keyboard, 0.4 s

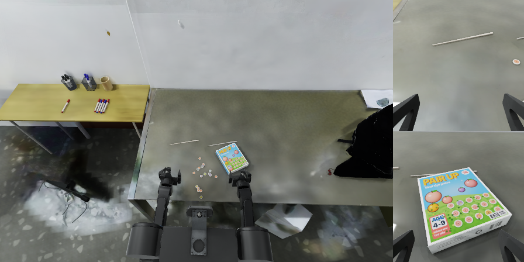R 232 1237 526, -8 33 94, 100 2 8, 88. L -178 1231 536, 15 36 92, 99 0 -16, 88. Camera 1330, -2 83 56, 100 2 0

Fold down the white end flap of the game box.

R> d6 f1 w22 i4 q9 j1 x21 L> d54 w13 k2 e7 j1 x22
